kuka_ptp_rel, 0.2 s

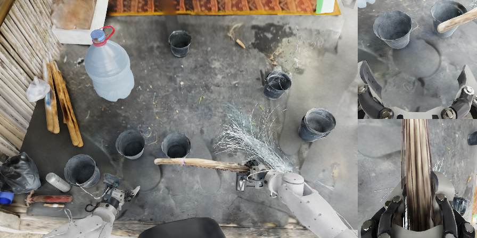R joints -52 -6 26 -109 -81 -25 -3, 435 -257 238, 53 57 -62, 77 -2 64, 29. L joints 76 -15 -17 -124 24 34 17, 368 242 227, 86 -28 -42, -31 -95 0, 125. Camera 79 -3 1352, 47 2 -88, 2 -100 -1

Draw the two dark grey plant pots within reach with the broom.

R: PTP_REL {A1 -1.52, A2 -0.77, A3 -1.25, A4 0.09, A5 3.36, A6 -0.25, A7 1.89}
R: GRIP(0.0)
L: GRIP(126.2)
